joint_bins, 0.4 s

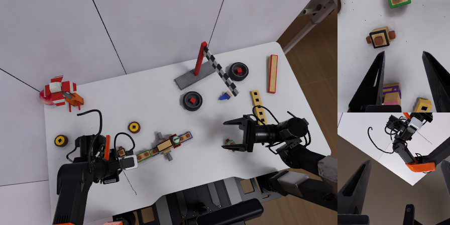R joints 14 81 -19 -64 62 145, 223 -117 218, 23 97 -3, -81 18 -56, 79. L joints -10 91 -75 64 -10 84, 232 261 121, 7 -20 -98, -99 6 -9, 44. Camera 177 86 823, 27 -7 -96, -26 -97 0

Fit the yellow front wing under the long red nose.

128 128 128 128 128 128 219 154 121 144 123 158 167 137
